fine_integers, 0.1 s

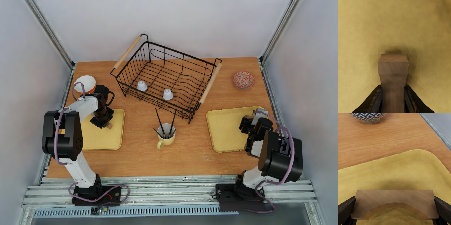R 331 -417 39, 83 -23 -51, -27 -96 0, 72. L 340 314 22, 8 14 -99, 86 -50 0, 22. Camera -130 -22 951, 49 1 -87, -2 -100 -2
33067,-41702,3904,25930,-3610,14823,7175,33956,31384,2177,-26440,-15184,-2177,2187

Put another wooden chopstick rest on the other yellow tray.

32630,-41234,6374,26735,-5365,13646,6130,34199,31658,5444,-26960,-14656,-2785,1142
